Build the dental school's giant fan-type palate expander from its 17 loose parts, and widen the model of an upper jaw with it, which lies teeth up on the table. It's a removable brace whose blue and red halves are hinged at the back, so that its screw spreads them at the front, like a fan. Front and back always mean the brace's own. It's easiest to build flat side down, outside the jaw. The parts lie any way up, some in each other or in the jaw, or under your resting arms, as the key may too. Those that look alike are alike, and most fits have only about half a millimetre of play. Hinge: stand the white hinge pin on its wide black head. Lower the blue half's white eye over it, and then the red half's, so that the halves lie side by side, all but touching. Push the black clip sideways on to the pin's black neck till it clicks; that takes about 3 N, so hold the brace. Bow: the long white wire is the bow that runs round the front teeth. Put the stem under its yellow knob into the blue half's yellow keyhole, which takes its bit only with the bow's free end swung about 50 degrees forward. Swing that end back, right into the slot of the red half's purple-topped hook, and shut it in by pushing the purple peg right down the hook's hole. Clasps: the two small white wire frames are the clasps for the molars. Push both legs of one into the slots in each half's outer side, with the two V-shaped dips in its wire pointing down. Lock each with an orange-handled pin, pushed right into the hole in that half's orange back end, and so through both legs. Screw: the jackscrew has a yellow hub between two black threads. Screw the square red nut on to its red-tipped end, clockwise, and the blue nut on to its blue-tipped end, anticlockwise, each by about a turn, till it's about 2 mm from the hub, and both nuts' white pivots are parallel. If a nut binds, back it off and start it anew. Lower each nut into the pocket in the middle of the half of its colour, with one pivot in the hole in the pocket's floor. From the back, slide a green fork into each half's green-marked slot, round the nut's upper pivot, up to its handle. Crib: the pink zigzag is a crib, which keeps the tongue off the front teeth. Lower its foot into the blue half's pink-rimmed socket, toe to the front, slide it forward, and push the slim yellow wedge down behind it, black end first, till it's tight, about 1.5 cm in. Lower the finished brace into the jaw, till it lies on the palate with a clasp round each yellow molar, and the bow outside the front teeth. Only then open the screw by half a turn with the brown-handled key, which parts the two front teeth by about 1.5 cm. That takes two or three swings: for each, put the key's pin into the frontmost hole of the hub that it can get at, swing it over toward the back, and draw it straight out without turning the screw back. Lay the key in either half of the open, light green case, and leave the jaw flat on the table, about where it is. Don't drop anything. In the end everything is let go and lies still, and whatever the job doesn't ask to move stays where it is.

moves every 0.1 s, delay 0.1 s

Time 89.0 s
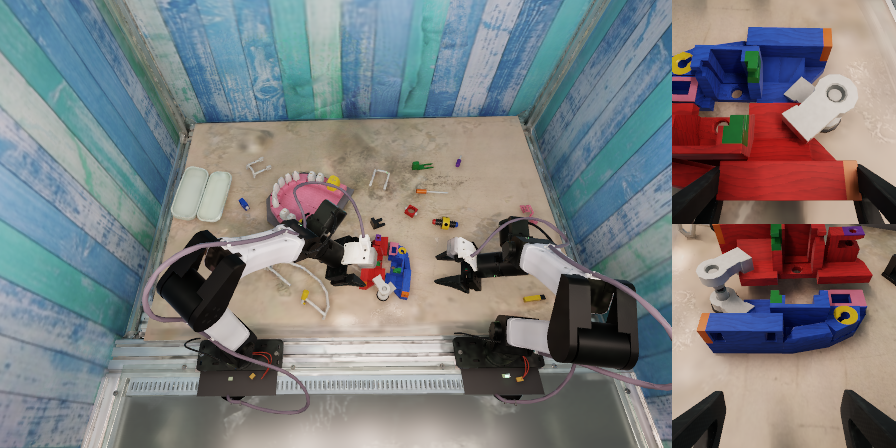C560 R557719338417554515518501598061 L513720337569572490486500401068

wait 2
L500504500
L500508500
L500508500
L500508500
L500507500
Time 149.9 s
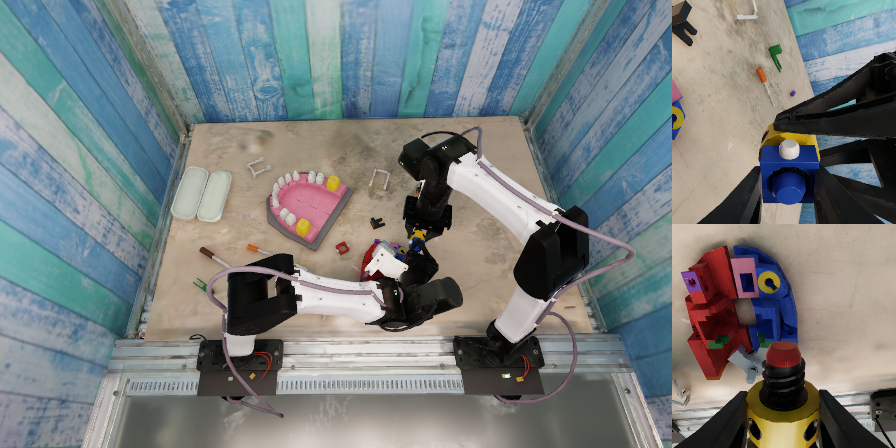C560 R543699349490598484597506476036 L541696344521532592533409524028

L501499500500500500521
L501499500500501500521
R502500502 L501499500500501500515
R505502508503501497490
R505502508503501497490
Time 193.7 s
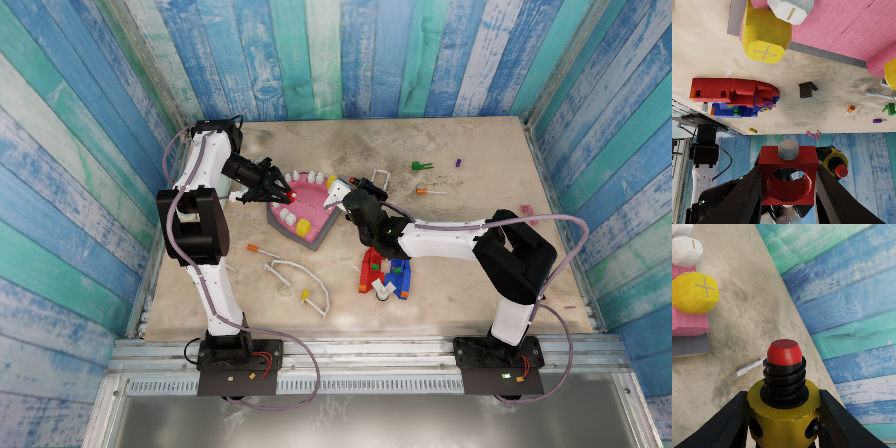C560 R507698389490531595544416532036 L465694377574567493508502600028

R449471496520496509490 L496475497489483490490
R450471494519496510490 L497476496489483490490
R451475491518496510490 L496477496488483489490
R452478489516496511490 L496477496488484489490
R455481488515496511490 L496479496489484489490
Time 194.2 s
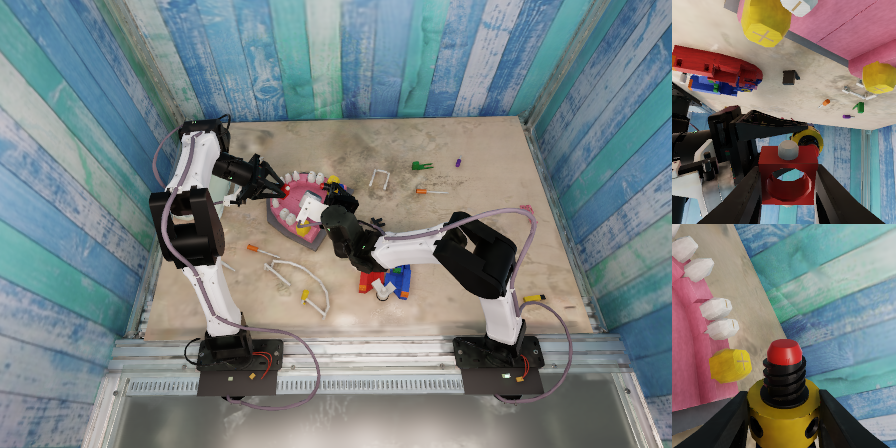C560 R488699385480517596541412524036 L462691379579561500490513599028

R468479491512498510490 L499481494491488491490
R474480491511498510490 L500483495491488491490
R477480492509499511490 L501483496492488491490
R476482492509499511490 L500484496492488491490
R481484492507499510490 L502486498495489491490
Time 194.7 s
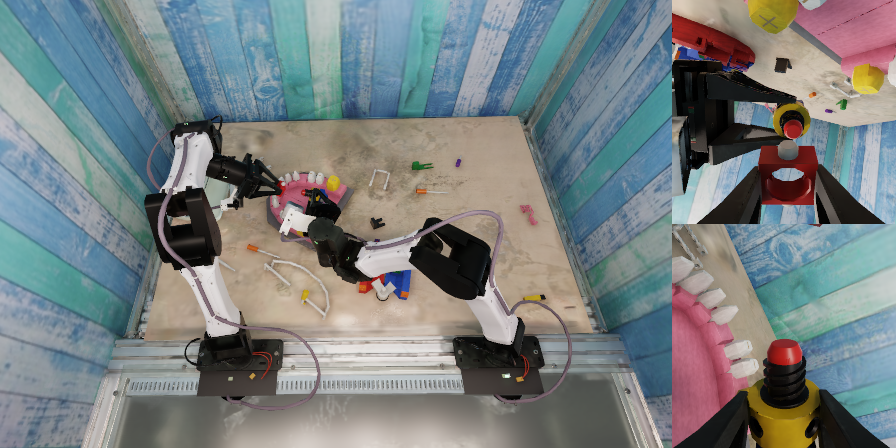C560 R478700382475510596541411520036 L460690379582557503479525595028

R488483494506500509490 L506488501497490492490
R494481497505501510490 L510491499499493493490
R495480498505501510490 L511491498500495494490
R495481498505501510490 L512491497501497495490
R495481498505501510490 L513491496502498495490
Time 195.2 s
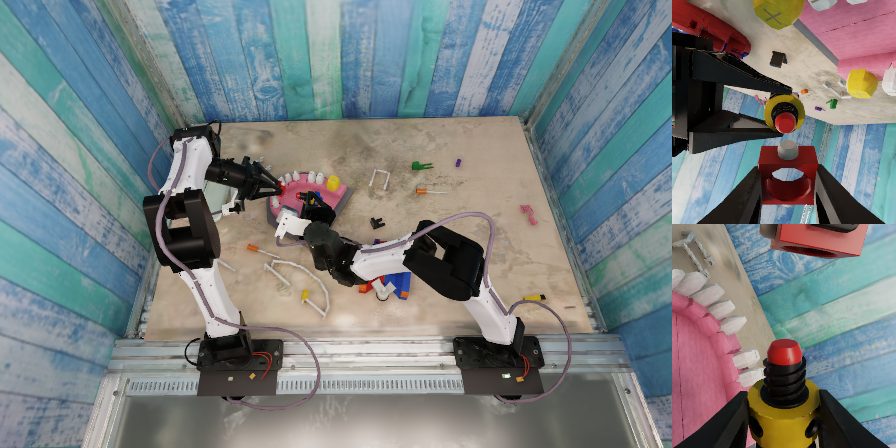C560 R477700381474509596541411519036 L461691380583555506474530592028

R495483498505501509490 L514491495502498495490
R496487497504500507490 L514491494502498495490
R498493498502500504490 L511489496502498495490
R499497499 L509488497502498495490
L507488497502498495490
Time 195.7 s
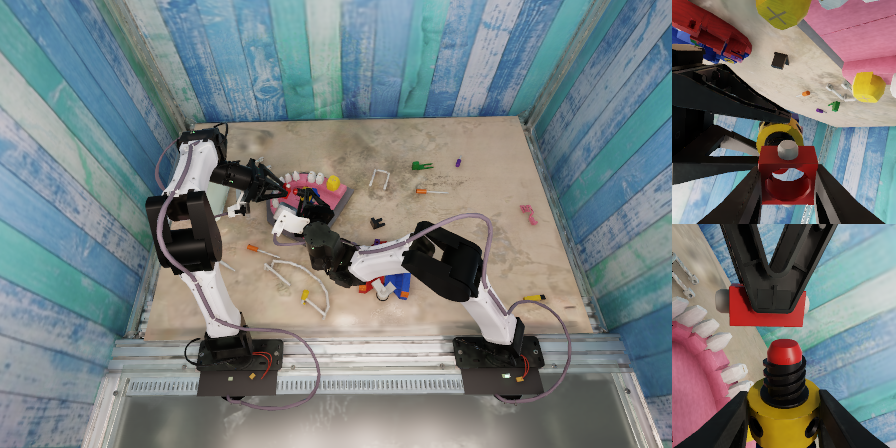C560 R475696381475503597548413515036 L464692380583555506474530592028

L506488496502498495490
L506487496502499495490
L506487495502499495490
L505488496502499496490
L504492497501499497490
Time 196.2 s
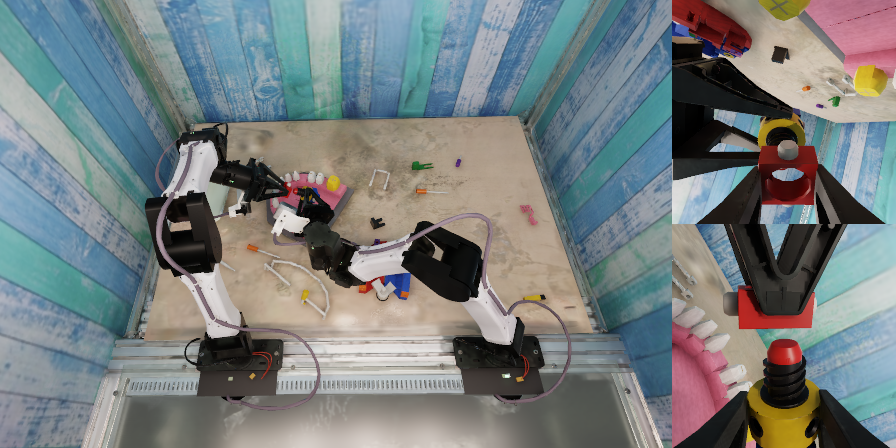C560 R475696381475503597548414515036 L465690379585553507474529592028

L502497499
hold
L500502501
L500502501
L499502500
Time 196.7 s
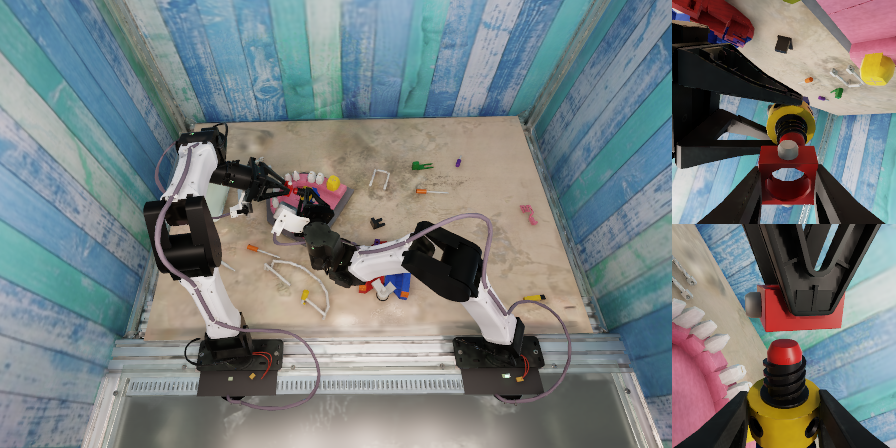C560 R475695381475503597548414515036 L465688379586551508473529592028

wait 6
L502504501
L504506501500500499490
L506507502
L505505502
L504501503
L502499503
L502498502
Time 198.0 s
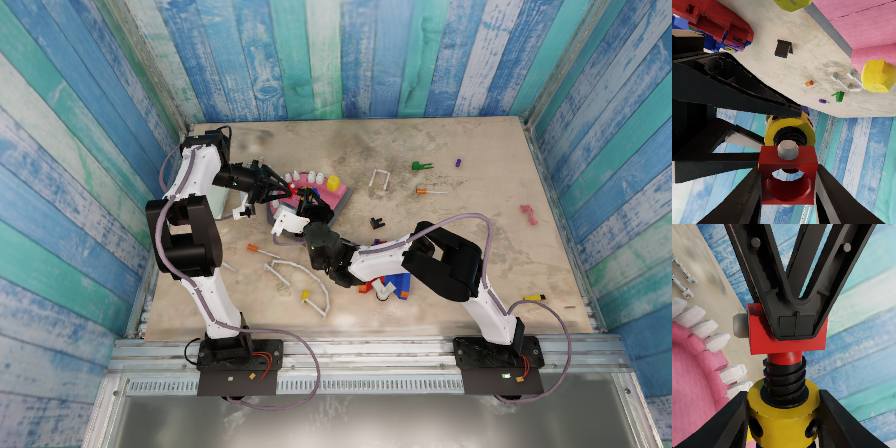C560 R475696381475503597548413515036 L466691379586551508474530592028

L502498501
L502498501
L501498501
hold
hold
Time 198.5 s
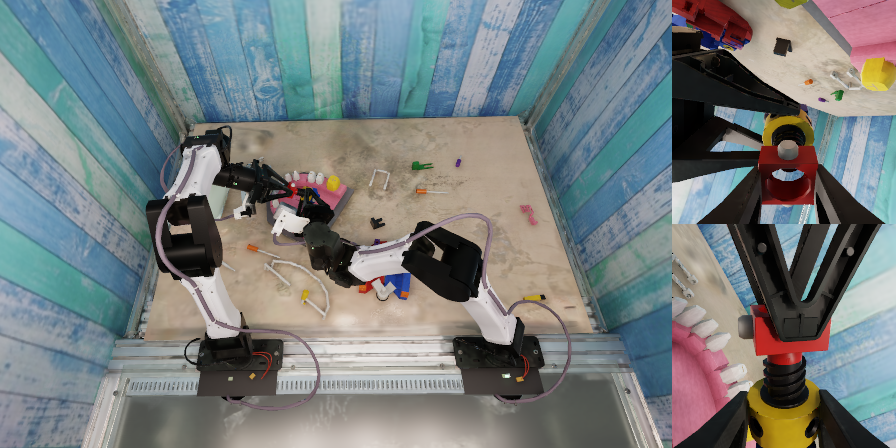C560 R475696381475503597547413515036 L467691379586550508474530592028

hold
L501501500
L503502500501500499490
L503502500
hold
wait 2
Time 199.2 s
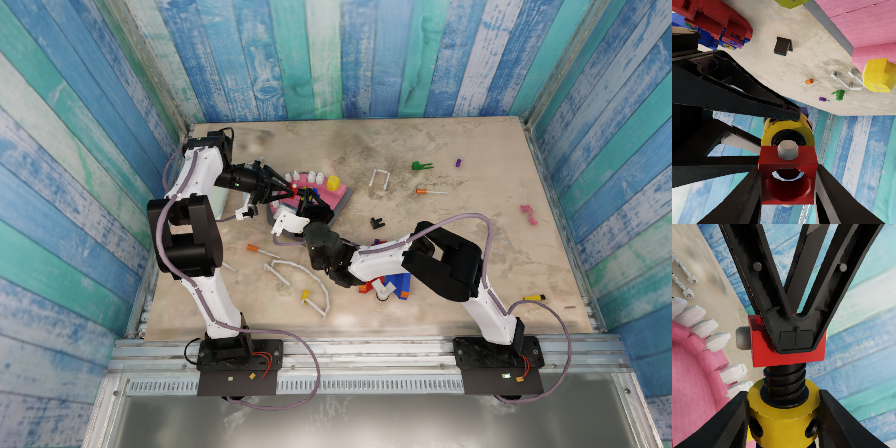C560 R475696381475503597547413515036 L468692379587549508474530592028

hold
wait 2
L501499500
L502500501
L504501501
L504502501
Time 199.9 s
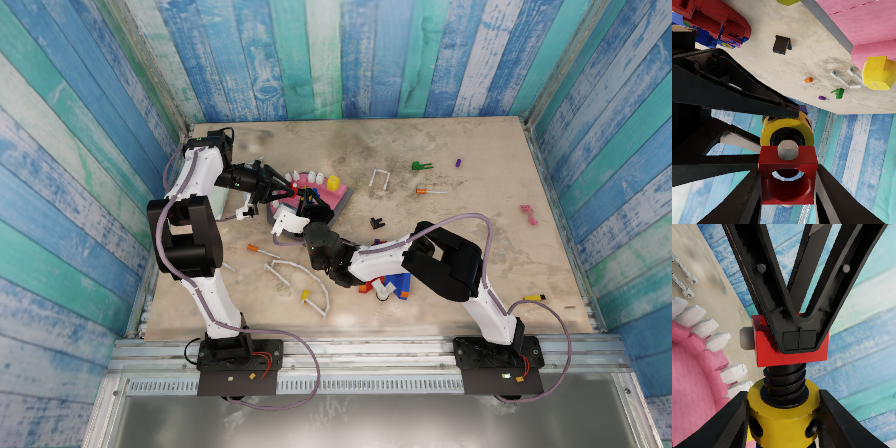C560 R475696381475503597548413516036 L468692380587549509474529592028

L505503501
L505503502
L505503501
L506503500
L504502500
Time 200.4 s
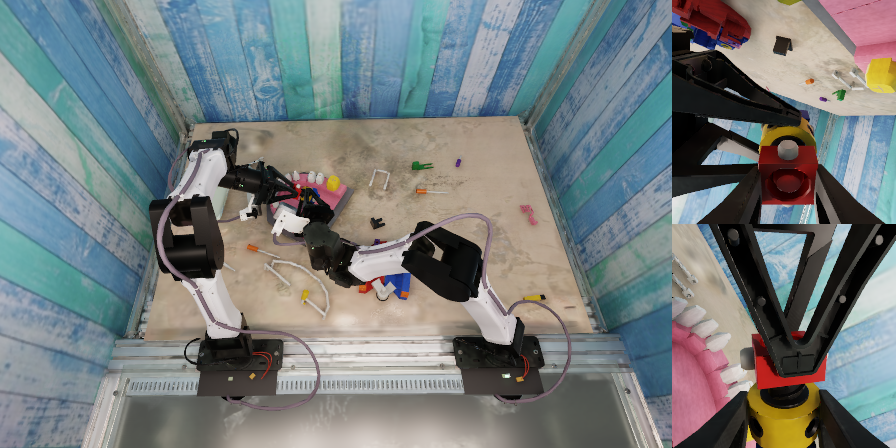C560 R475696381475503597548413516036 L470693380587549509474529592028

L503501500
hold
hold
hold
L501500500509506501490
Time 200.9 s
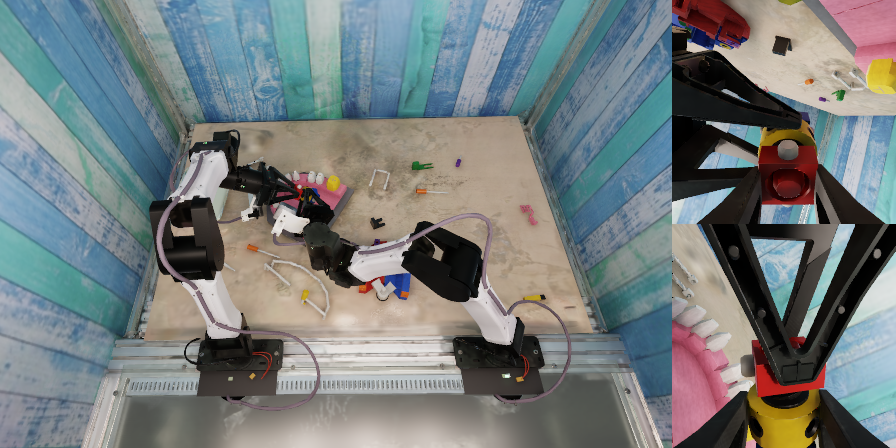C560 R475696381475503597548413515036 L471693380587549509473530592028

L501500500518510501490
R500500501 L501500500534520503490
R499499501 L501500500548527504490
L501500500557532505490
L501500500562535505490
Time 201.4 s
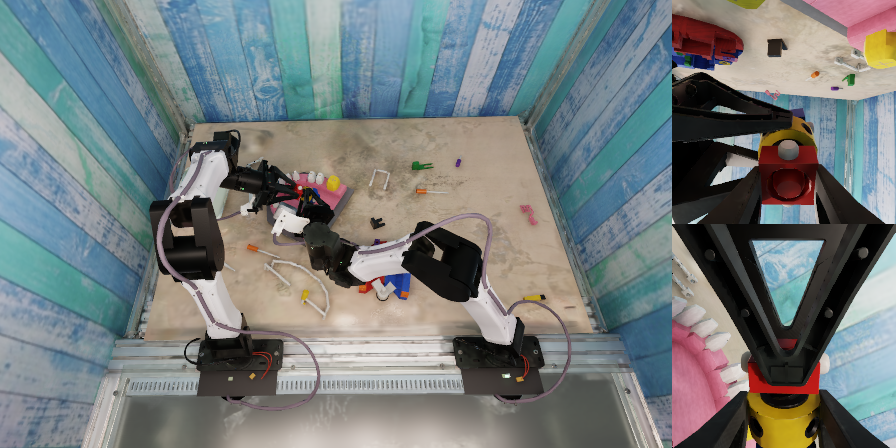C560 R475696381475503597548413515036 L471693380587549509493494600028

L500500500564536505490
R499499501 L500500500565537505490
R499499501 L500500500566537505490
R499499501 L500500500566537505490
L500500500566537505490
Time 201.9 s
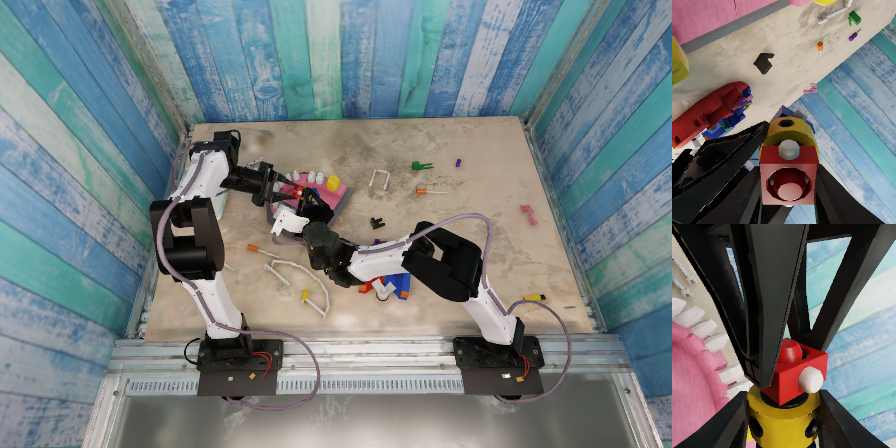C560 R475696381475503597548413515036 L471693380587549509533430564028

R499499501 L500500500567537505490
L500500500567537505490
R499499500 L500500500567537506490
R498499500 L500500500567537506490
L500500500567537506490
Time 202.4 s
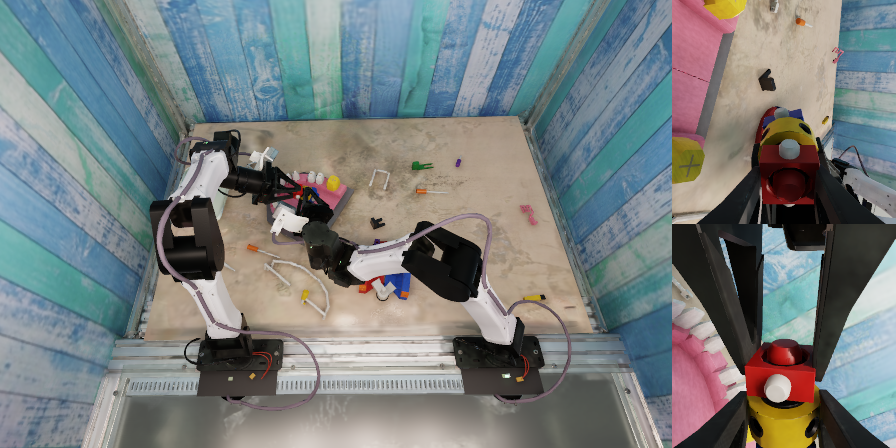C560 R475695381475503597548414515036 L471693380587549509550415482028

R499499500 L500501500568538506490
L500501500568538506490
R499499499 L500501499568538506490
L500501499567538505490
L500501499567538505490
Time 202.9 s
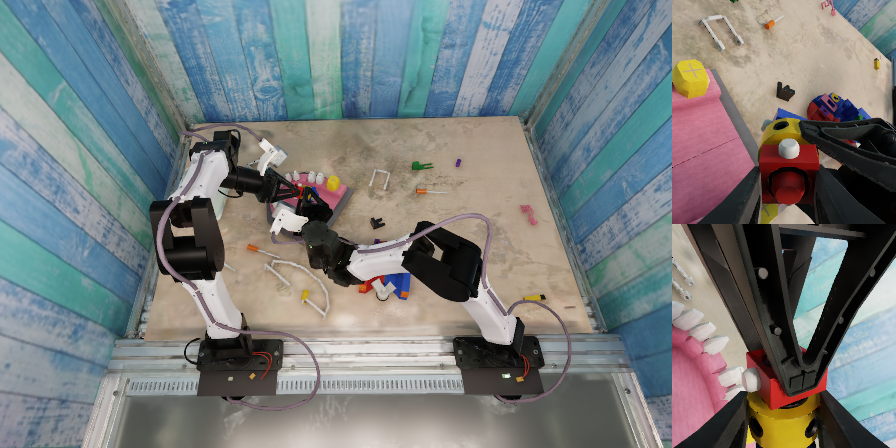C560 R475695381475503597548414515036 L471693380587549509531462413028

R499499499 L500501499566537505490
L500501499557532505490
L500501499548527504490
L500501498532518503490
L500501498520512502490
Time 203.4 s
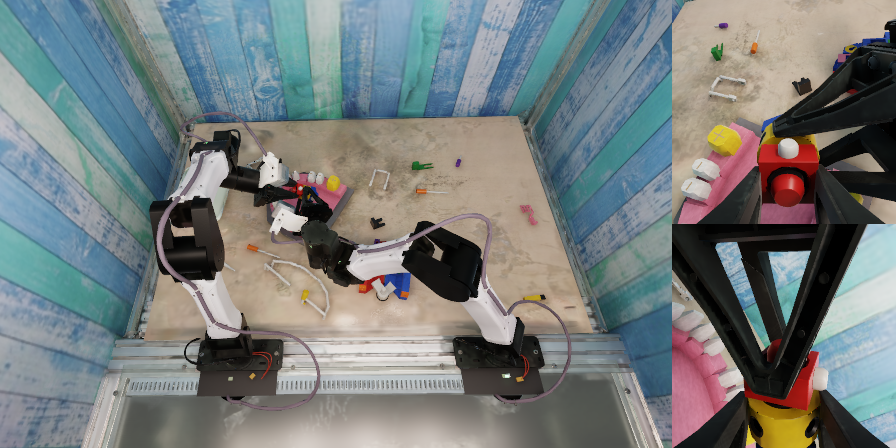C560 R475695381475503597548413515036 L471693380587549510497525403028

L500500498511507501490
L500500498506504501490
L500500498503503500490
hold
hold
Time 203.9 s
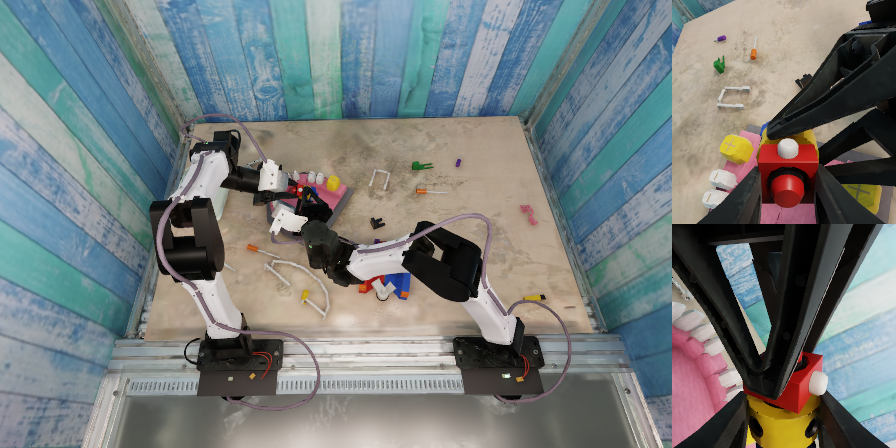C560 R474695381475503597548413515036 L471693380587549510491534406028

hold
hold
hold
hold
L500500499497499500521
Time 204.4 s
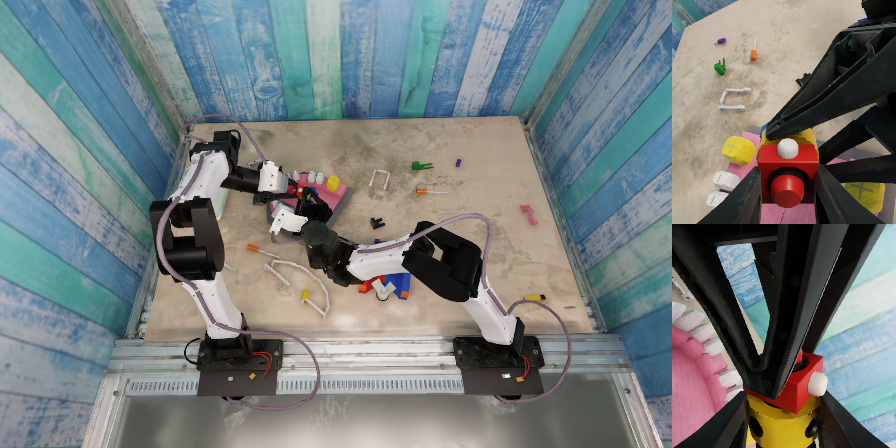C560 R474695381475503597548413515036 L471693380587549510490536407028

L500500499498499500521
L500500500498500500515
L500500502
L500499503
L500499505
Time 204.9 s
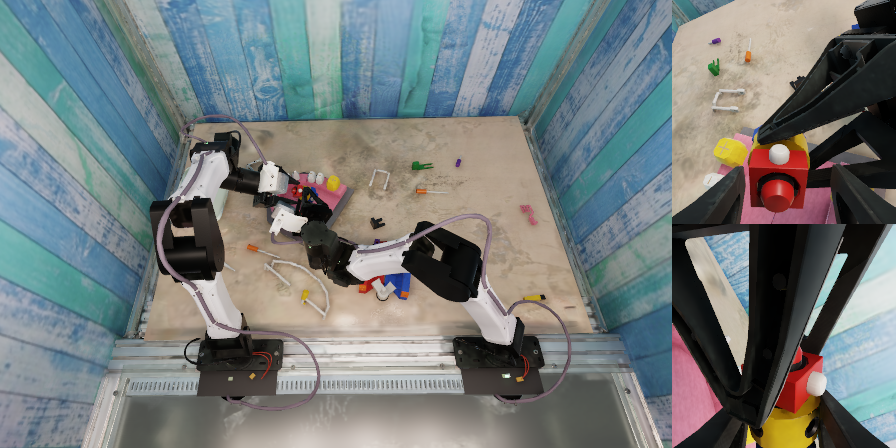C560 R474695381475504597547413516036 L471693378587549508490533406047

R501499500 L500500505
R502500500 L500501504
R505502500 L500502503
R507503500 L500502502
R508504500 L500502502
R511505501 L500502502
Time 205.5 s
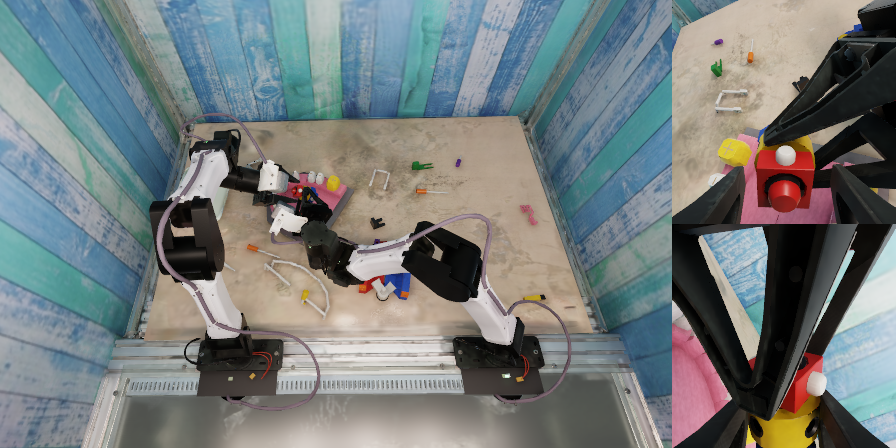C560 R475696381475504597547413516036 L471692379587549508490533406047

R513505501 L500502502
R513503502 L499502502
R512498501502500503490 L500502502
R510495501502500504490 L500501502
R509493502502501504490 L499500501492495499500
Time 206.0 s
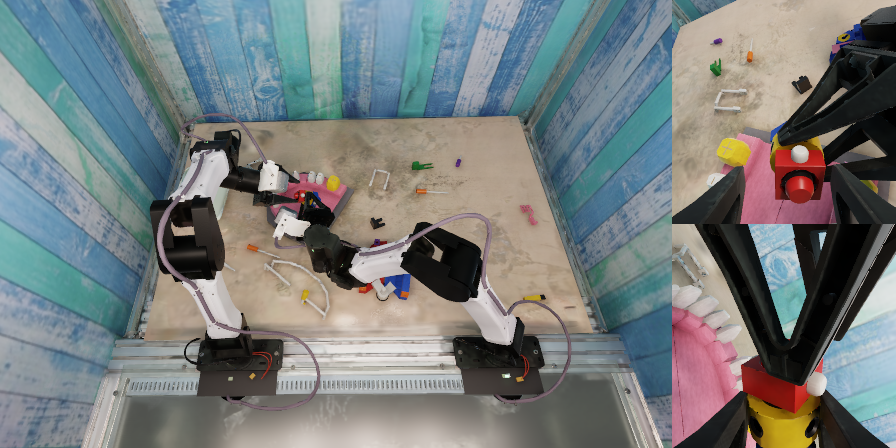C560 R476699380474506596544412517036 L471693379587549508490533406047

R509492502502501504490 L500500501484490499500
R509492502502501504490 L500500501467481498500
R509492502502501504490 L500500500455474497500
R509492502502501504490 L500500499446469496500
R507492503502501503490 L500500499441467496500
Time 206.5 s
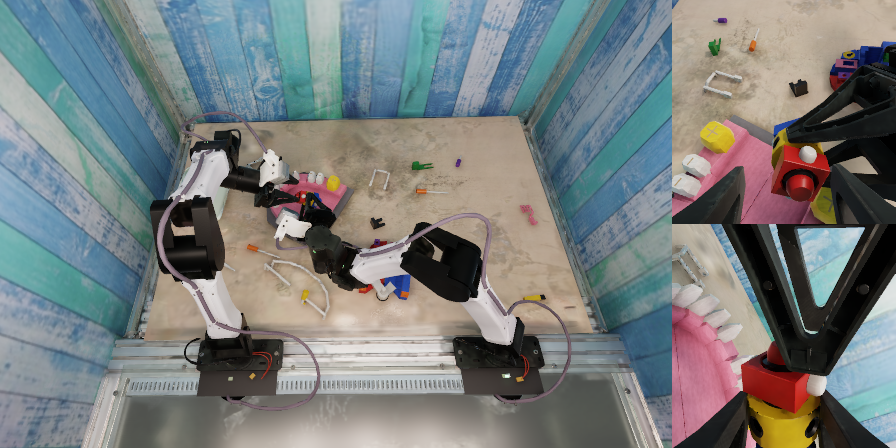C560 R477700379474505596545412517036 L471693380587549509516490402047

R505490503502501503490 L500500498439466496500
R503490502501501503490 L500500498438466496500
R502492500 L499500498437465496500
R501494499 L499500498437465496500
R501495500 L499500498436465495500
